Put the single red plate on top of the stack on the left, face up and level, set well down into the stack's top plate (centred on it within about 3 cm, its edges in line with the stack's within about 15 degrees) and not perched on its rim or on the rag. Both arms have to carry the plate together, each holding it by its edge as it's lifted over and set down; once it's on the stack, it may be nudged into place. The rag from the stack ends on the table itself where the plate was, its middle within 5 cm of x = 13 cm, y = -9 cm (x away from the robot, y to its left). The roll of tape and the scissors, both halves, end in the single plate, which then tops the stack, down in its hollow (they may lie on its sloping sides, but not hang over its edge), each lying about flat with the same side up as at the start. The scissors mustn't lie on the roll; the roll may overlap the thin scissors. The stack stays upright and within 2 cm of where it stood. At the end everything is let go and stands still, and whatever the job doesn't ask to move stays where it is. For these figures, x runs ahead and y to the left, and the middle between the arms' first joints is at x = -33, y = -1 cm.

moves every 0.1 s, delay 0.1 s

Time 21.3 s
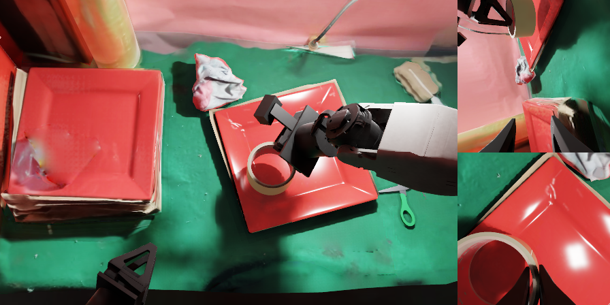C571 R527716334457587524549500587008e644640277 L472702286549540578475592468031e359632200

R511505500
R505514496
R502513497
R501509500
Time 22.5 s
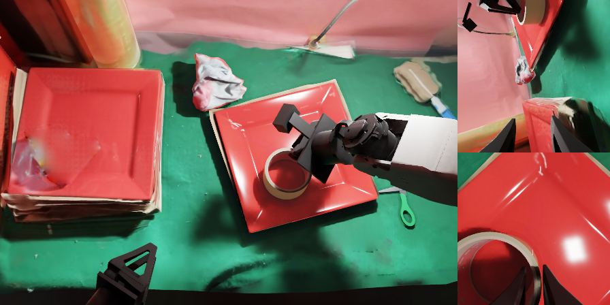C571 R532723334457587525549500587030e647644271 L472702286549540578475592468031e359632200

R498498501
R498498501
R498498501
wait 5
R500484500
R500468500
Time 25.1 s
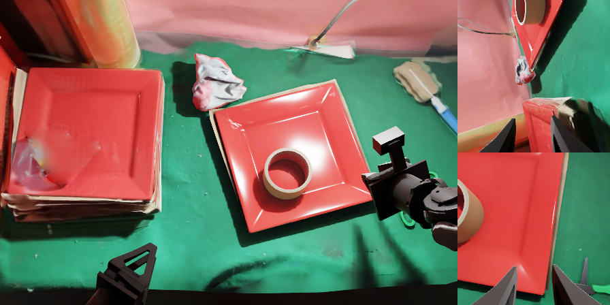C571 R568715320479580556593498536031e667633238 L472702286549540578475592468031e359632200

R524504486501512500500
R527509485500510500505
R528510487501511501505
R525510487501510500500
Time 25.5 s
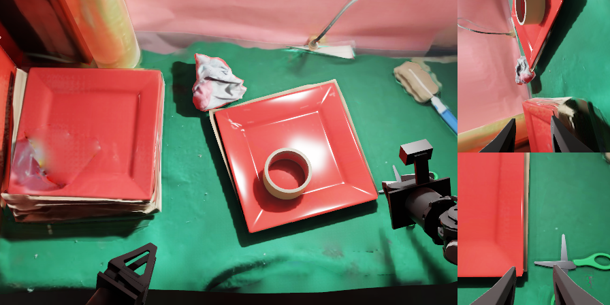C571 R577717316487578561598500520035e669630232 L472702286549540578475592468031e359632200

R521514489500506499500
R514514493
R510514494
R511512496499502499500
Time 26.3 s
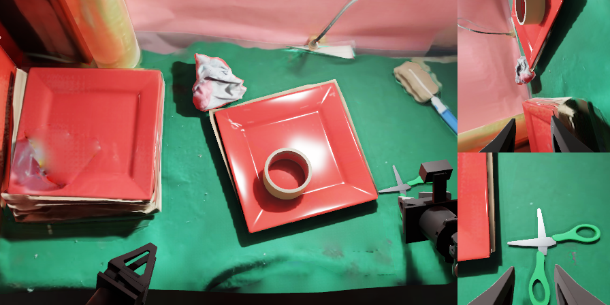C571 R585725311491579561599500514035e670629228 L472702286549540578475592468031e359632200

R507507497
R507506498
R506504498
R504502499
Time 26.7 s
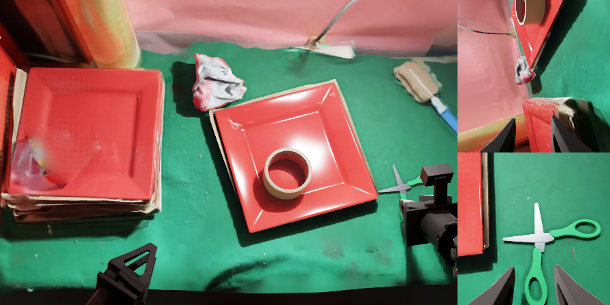C571 R586727310491579561599500514035e671629228 L472702286549540578475592468031e359632200

R503501499
R503501499
R503501499
R503500499
R502500499
hold
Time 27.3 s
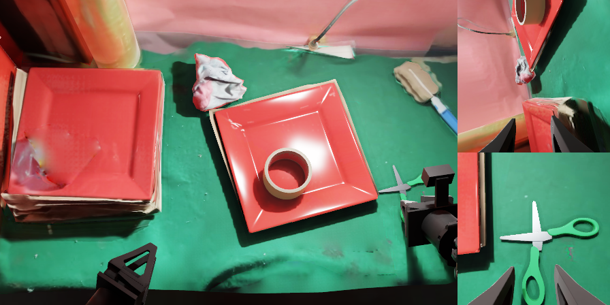C571 R587727310492579561599500514035e671629227 L472702286549540578475592468031e359632200

hold
hold
R500502502501501500500
R499505503
R499506503
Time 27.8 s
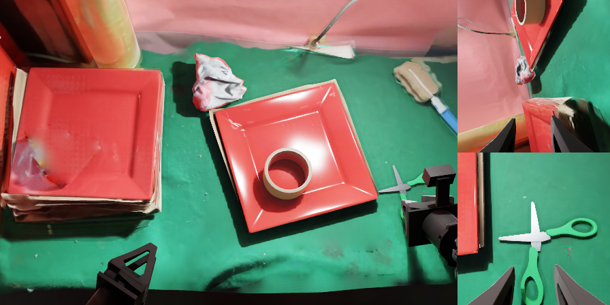C571 R588728311492578562599500513035e670629228 L472702286549540578475592468031e359632200

R497506503
R497506504
R497506504
R497506503
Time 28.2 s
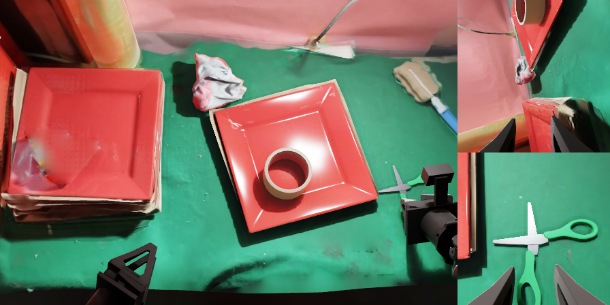C571 R588730312493578562599499512035e670631229 L472702286549540578475592468031e359632200

R497506503
R497505503500501501500
R497506503
R497506504
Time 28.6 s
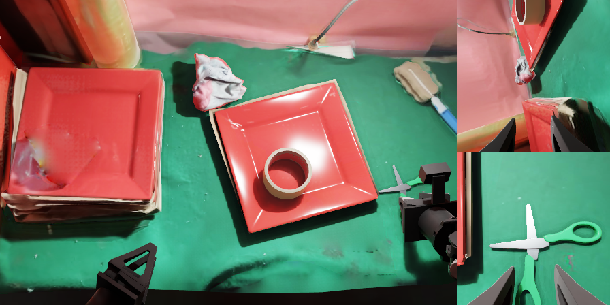C571 R588732314493578562599499512035e669633230 L472702286549540578475592468031e359632200

R497505503
R496504502e498508499
R497505501e498508498
R498509497
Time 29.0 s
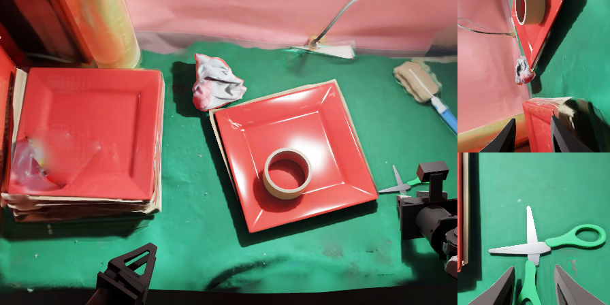C571 R587733315493577563599500511035e669634230 L472702286549540578475592468031e359632200

R498510495
R497505499
R497504500
R498505500
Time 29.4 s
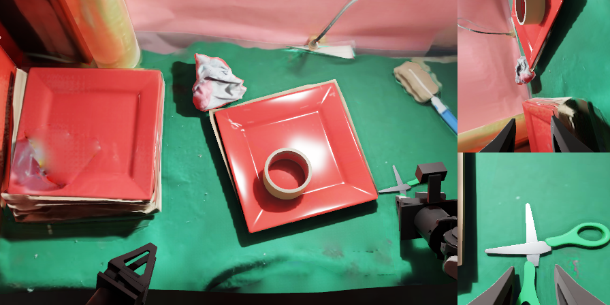C571 R587735314493578562599500511035e668635230 L472702286549540578475592468031e359632200

R498506500
R498505500
R500500500
hold
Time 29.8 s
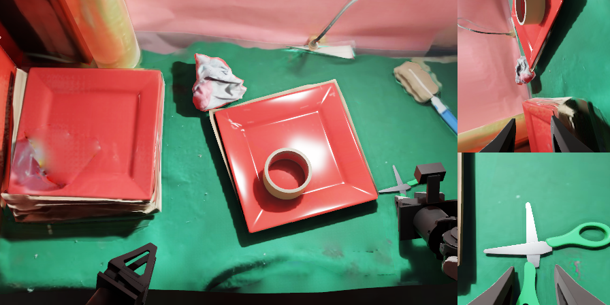C571 R587736315493578562599500511035e668636230 L472702286549540578475592468031e359632200

hold
hold
R498500501500500500492
R500500501501500500492
R500500500500500500485
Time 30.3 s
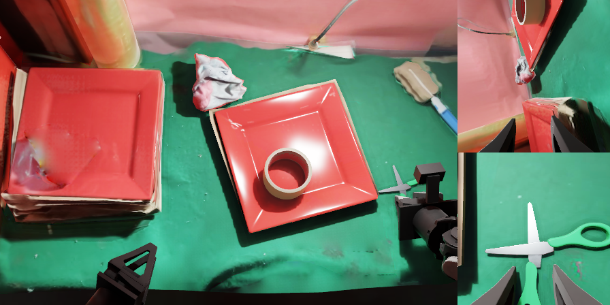C571 R587736315493578562599500512027e668636230 L472702286549540578475592468031e359632200

R501501500500500500485
R500500500500500500486
R501500500500500500490
R500500500500500500494
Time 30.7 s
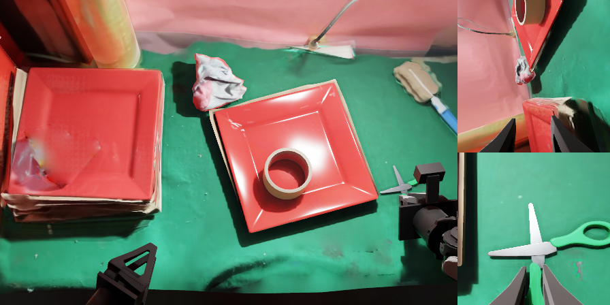C571 R587736315492578562599500512015e668636230 L472702286549540578475592468031e359632200

R500500500500500500494
R499500500500500500494
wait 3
R499477501
R497454503
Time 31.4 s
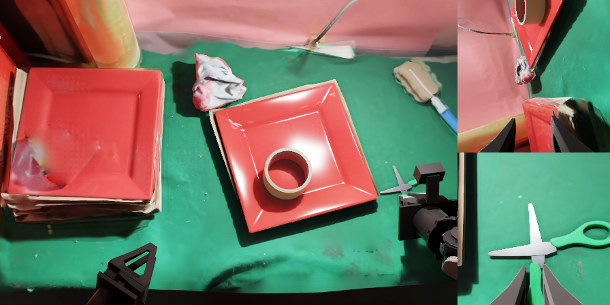C571 R587735314493579561599500512015e669634230 L472702286549540578475592468031e359632200

R492447506501498500490
R489448515503496500490
R479470516501491500490
R472486520500487500490
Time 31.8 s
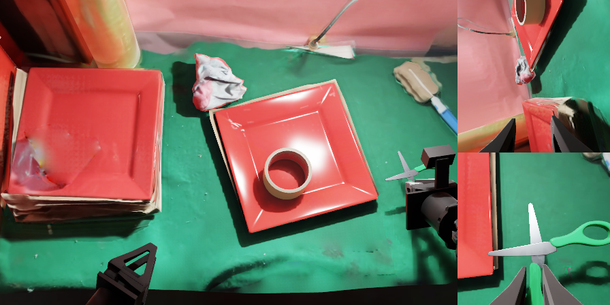C571 R583717318490578562599499517015e670630230 L472702286549540578475592468031e359632200

R471494518500488501490
R471496520500489501490
R469497522501487500490
R470497523501487500490e489520519
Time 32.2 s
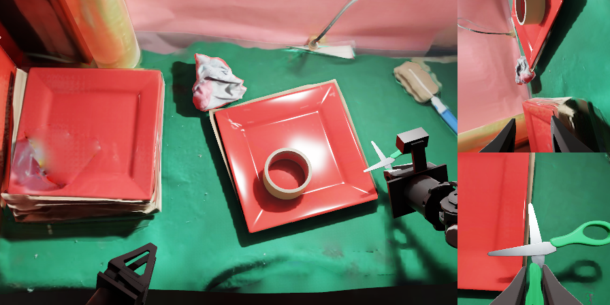C571 R572717324479579558594500534015e667634236 L472702286549540578475592468031e359632200

R468497522501487501490e488521519
R468499521500487500490
R470505514498488500490
R468499519500487501490
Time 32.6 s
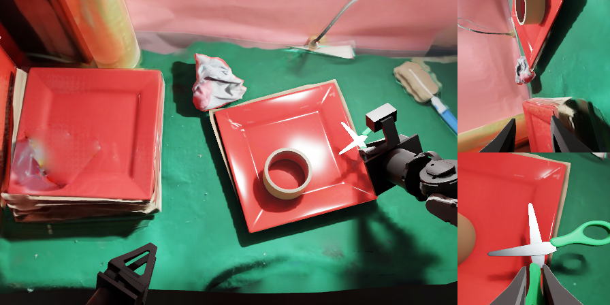C571 R559717332467579552585501553015e662641245 L472702286549540578475592468031e359632200

R467495524501486501490
R471496524501488500490
R470503522501488500490
R472510519501488500490
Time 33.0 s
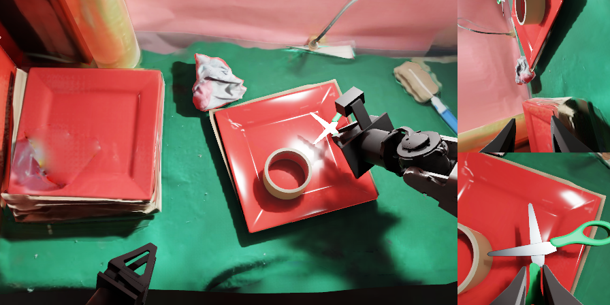C571 R548717341458578547574500567015e657646254 L472702286549540578475592468031e359632200

R480510514500492500490
R489511507500497500490
R496515502
R498517499
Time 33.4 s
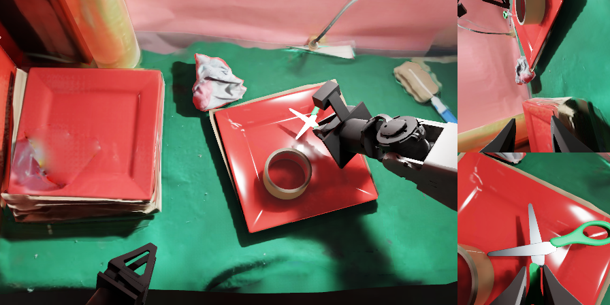C571 R544721344457578545571499570015e653648259 L472702286549540578475592468031e359632200

R499515500
R497512498
R496509499e496509497
R497508500e497508497
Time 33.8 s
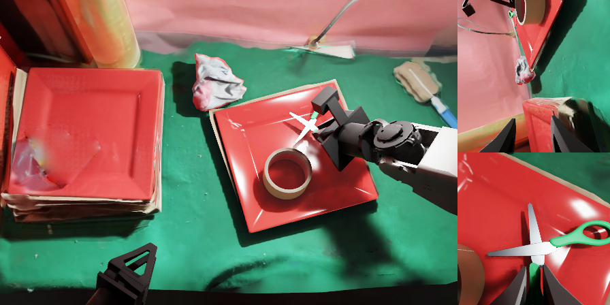C571 R545726345457578545571499570015e652651259 L472702286549540578475592468031e359632200

R497509497
R498509497
R498507500
R498504501
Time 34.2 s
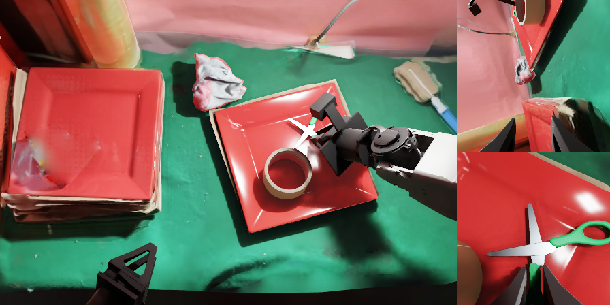C571 R545729344457579544571499570015e651652258 L472702286549540578475592468031e359632200

R497501500500499501522
R497499499500499501522
R497499500500500501518
R498499500
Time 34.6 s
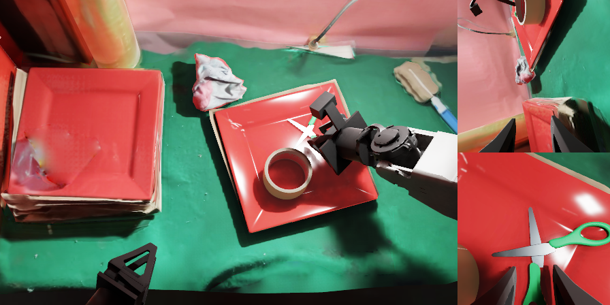C571 R545730344456578544571499571035e651652258 L472702286549540578475592468031e359632200

R498499500
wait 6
R500484500
R500467500
R505466488502499498500
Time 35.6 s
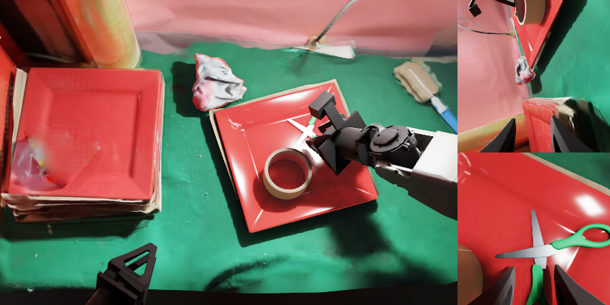C571 R543726342455579543570501571035e652651257 L472702286549540578475592468031e359632200

R516474480505498496500
R516488479503499496500
R515499479505497493500
R512503480509495489500
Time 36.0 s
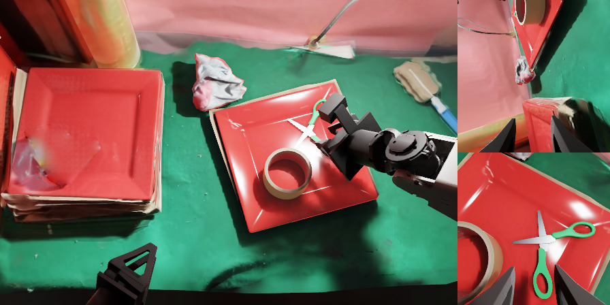C571 R548717338459577549569491572035e657646253 L472702286549540578475592468031e359632200

R510502478511493488500
R511501478511493488500
R513501479512494488500
R513501479512494488500
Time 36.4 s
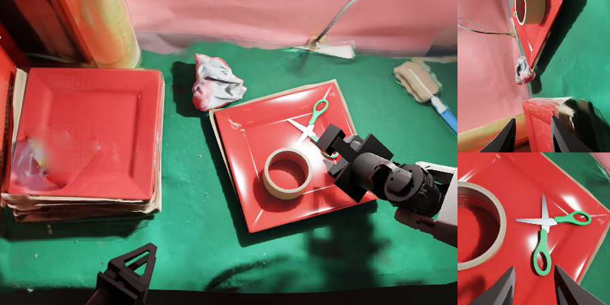C571 R551717328467573560556464575035e660644248 L472702286549540578475592468031e359632200

R512502478511494488500
R512502479511494488500
R512501480512494488500
R512502479512494488500
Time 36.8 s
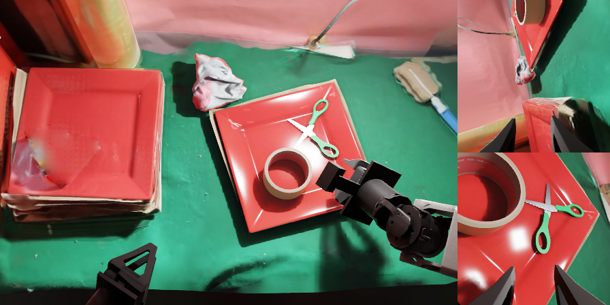C571 R554718321472567568543445572035e662643243 L472702286549540578475592468031e359632200

R512502479511494487500e505501480
R512502479511494487500e505502479
R513503476512494487500
R513507473510494488500
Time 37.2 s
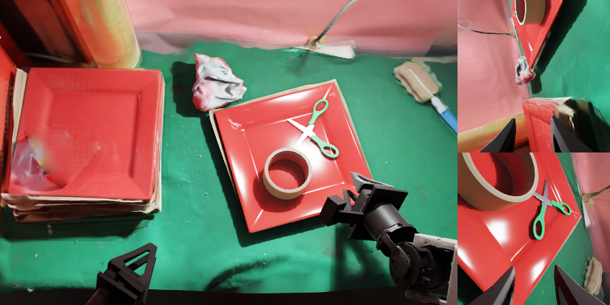C571 R557717314475557578526426562035e664642237 L472702286549540578475592468031e359632200

R513505477510494488500
R513500482512494487500e504500479
R512500481512494488500e504501477
R513503475513493486500e504501475
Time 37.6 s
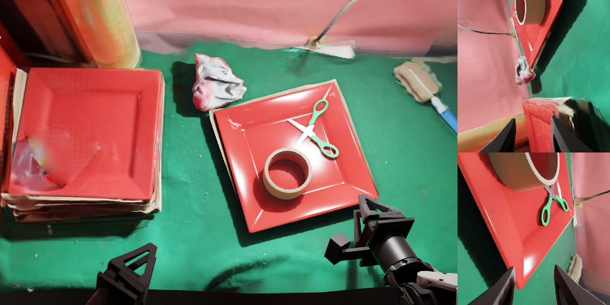C571 R561717308476547585510414550035e666642231 L472702286549540578475592468031e359632200

R513512471511494486496
R513514477509495488500
R508515494505497493500
R504511507504499497500e496511493
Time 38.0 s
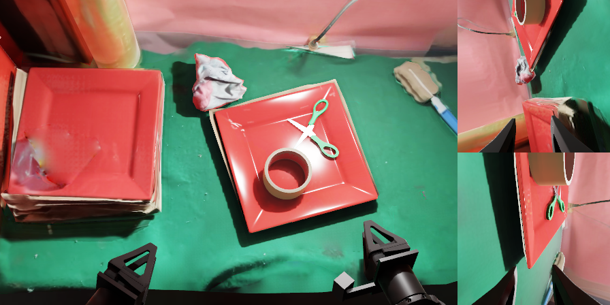C571 R565723299476540588492409540031e666644226 L472702286549540578475592468031e359632200

R501510509e495514493
R498512503e495513493
R498518494498500499500
R500513498
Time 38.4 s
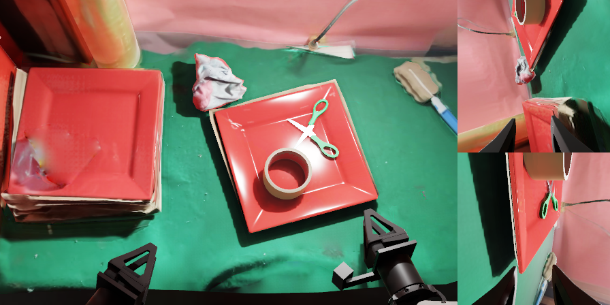C571 R564726301476539589491408538031e665647225 L472702286549540578475592468031e359632200

R500508503
R500506505
R500505505
R500502503
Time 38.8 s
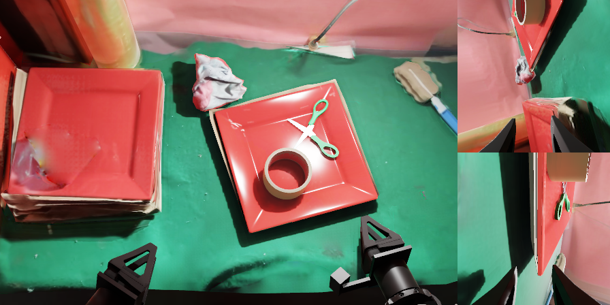C571 R564729301477539589490408538031e664649225 L472702286549540578475592468031e359632200

R500500502
R500499502
R501499502
R501499502
R501499502
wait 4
R496502509
R491503515500501499500
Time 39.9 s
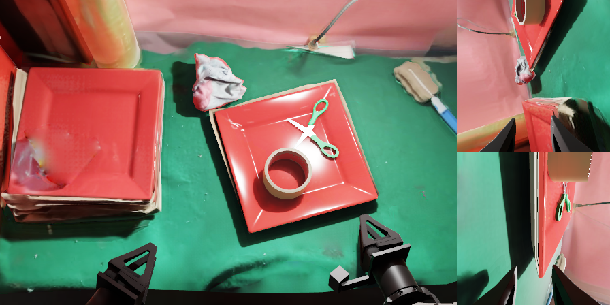C571 R564729303477539589490408538031e663650226 L472702286549540578475592468031e359632200

R491502514
R492501511
R496503510
R498504510
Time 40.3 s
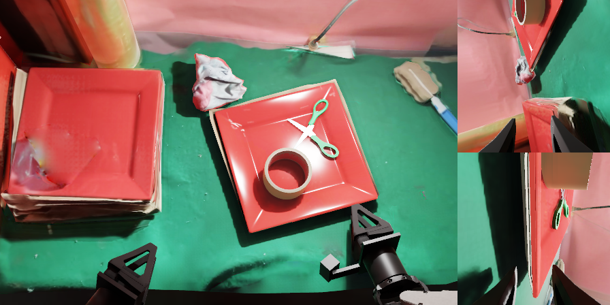C571 R561730308478539589490408538031e661653228 L472702286549540578475592468031e359632200

R499501508e497506497
R497501505e497507496
R497504502
R495505501
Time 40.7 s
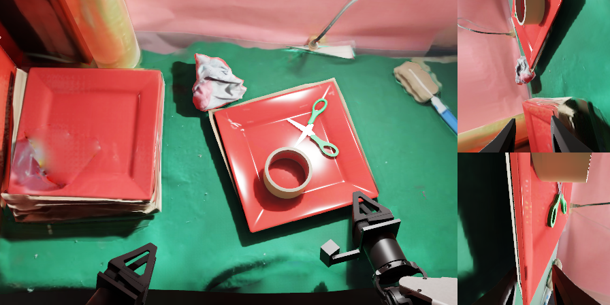C571 R561730313479538590490408537031e660655228 L472702286549540578475592468031e359632200

R496503505
R497503505
R498502503500500500469
R498501501500500500469
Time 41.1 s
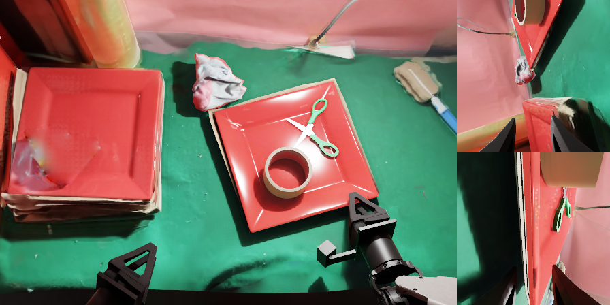C571 R560731313478539590490408538017e659656229 L472702286549540578475592468031e359632200

R499501499500500500483
R498499500500500500490
R498499500500500500490
R498499500500500500490
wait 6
R502499503500495500490 L506505507
R502499504500495500490 L508507510
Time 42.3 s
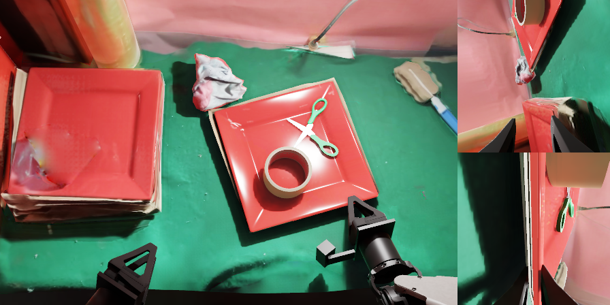C571 R560732314478540589489408539011e659655229 L473703286548541577475591468031e360635198

R505497507501493501490 L514509516
R506498504501496500490 L511507513
R507498505501493500490 L515510519
R507499504500495499490 L512507514
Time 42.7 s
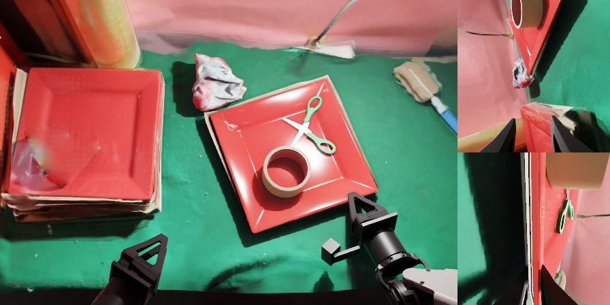C571 R561732315470540587487408538011e661652230 L477706291548541577475591468031e364645195

R509498510501490500490 L507503510
R511499514501486500490 L503499504
R512497517501483499490
R514497518501484499490
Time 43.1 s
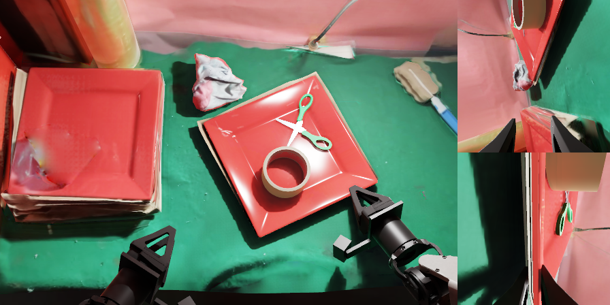C571 R562732320454540580481408535011e663648231 L479707294548540578476592468031e367650194

R513497519502484499490
R512497519502484499490
R510498516501487499490e501496501 L509507509
R508498514501489499490e500498501 L518514519
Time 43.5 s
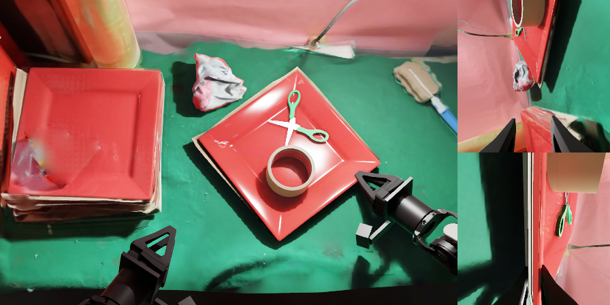C571 R565732327438540568474408529011e664644234 L480708294549540577475591468031e369654194

R507499511501490499490 L523516527
R505501505501493500490 L516508521
R504499508502493499490 L515509521
R503499509501491500490 L517516522
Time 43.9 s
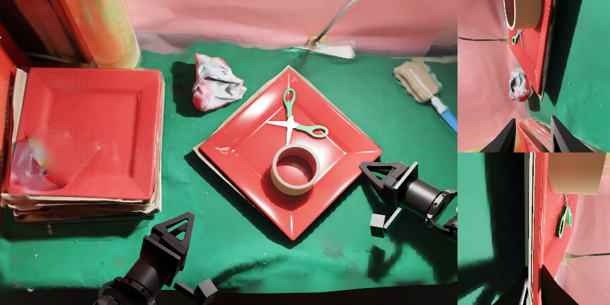C571 R567732330430539560470408526011e664644235 L488715303548540578475591468031e379668195

R502498509501489500490 L521519524
R502499508501493499490 L516509520
R503499504 L510509515
R503499501 L507513511
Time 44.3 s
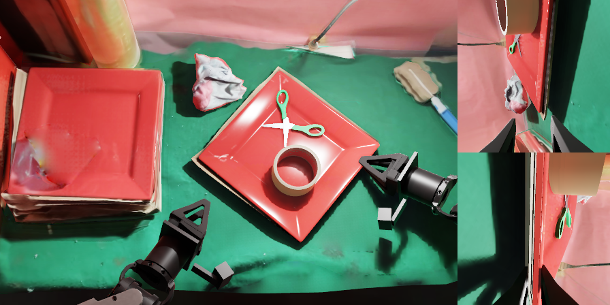C571 R567732332425539554468408523011e663644237 L493721309548540578476592468031e385677198

R503499500 L506515510
R503500500 L507511509
R503500501 L505508507
R502500501 L504507506
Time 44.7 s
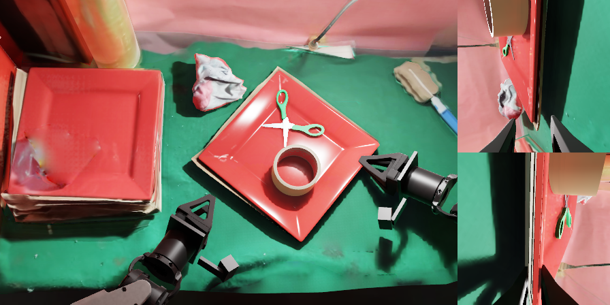C571 R567732332425539554468408523011e663644237 L495725312548540578476592468031e388680199

L504506505
L504506505
L503505505
L503505504
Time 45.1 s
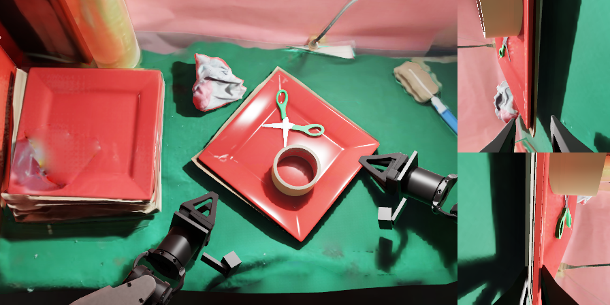C571 R567732332425539553468408523011e663644237 L496728314548540578476592468031e390682200

L502503503
L502502501
hold
hold
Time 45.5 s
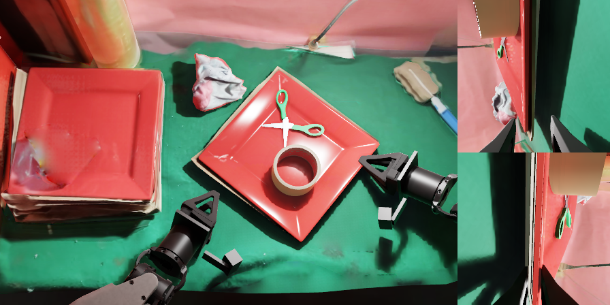C571 R567732332425539553468408522011e663644237 L496729314548540578476592468031e392683201

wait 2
L502501510501501499500
L503503520501502499500
L504504526501502500500
L504502525
L503500516
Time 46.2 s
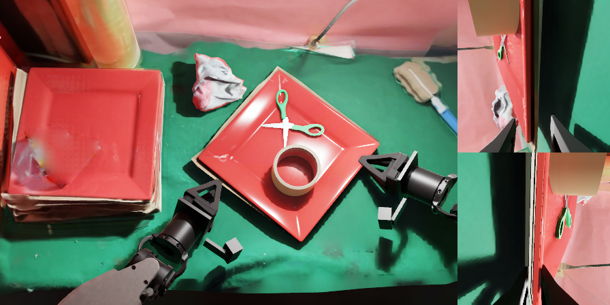C571 R567732332425539553468408522011e663644237 L498730323550538577475592471031e394685205

L505502510
L507503509
L507504509
L504500507
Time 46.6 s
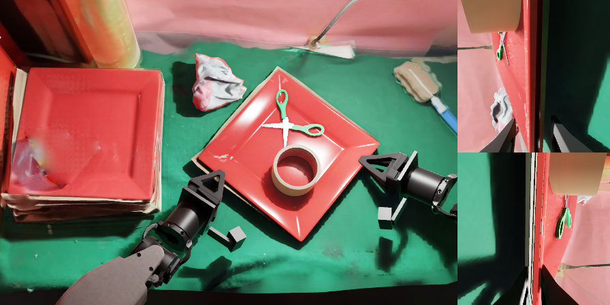C571 R567732332425539553468408522011e663644237 L500731326551538577475592470031e397688208

L503500505
L503502504
L505503505
L505502506
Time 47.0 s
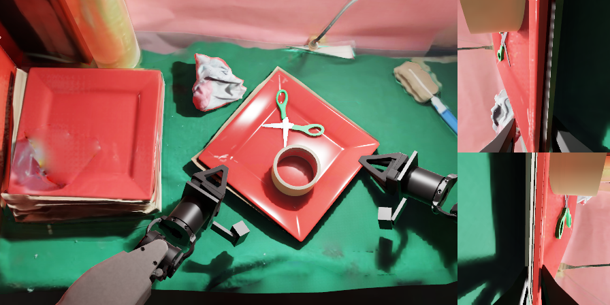C571 R567732332425539553468408522011e663644237 L501731328551538577476592470031e399689210

L504501507
L502500504500501500469
L501500502500501500469
L501497501501500499483
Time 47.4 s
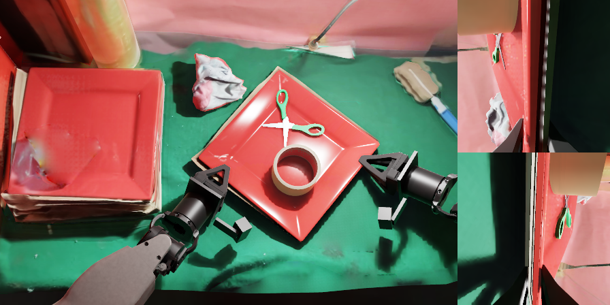C571 R567732333425539554468408522011e663644237 L502733329551540576474592469014e400690211

L500497502501500499487
L500497502501500500487
L501497501501500500487
L500497502
L500497501
L500498501
L500498501
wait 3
R500481499 L501479500
R500461500 L500460500
R497447502 L498446501
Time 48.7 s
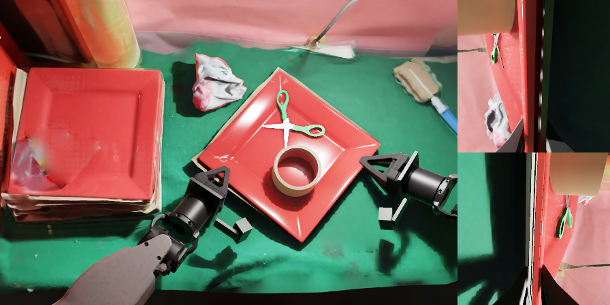C571 R567726331426542553466409525011e665641236 L502727328550543575473590466014e397688212

R493444506502500502490 L493442506504500498490
R478452507 L478450506503500498490
R465461505 L465459504
R459474506501497502490 L459473500502497500490
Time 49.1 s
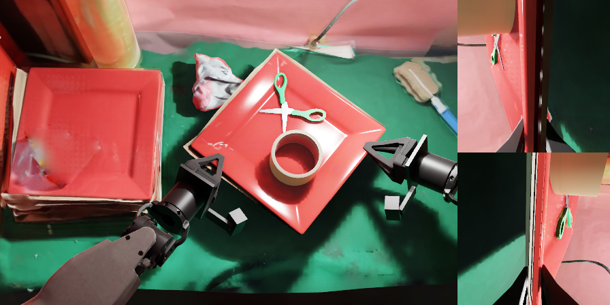C571 R561710333426541553466409524011e667637236 L496712329552541575475591467014e391683211

R460483509502494502490 L460483496502494501490
R465489508501493502490 L467490494501493500490
R464492509501492501490e486521518 L468494491501492500490
R462494511501491501490e483524520 L467495490502490500490
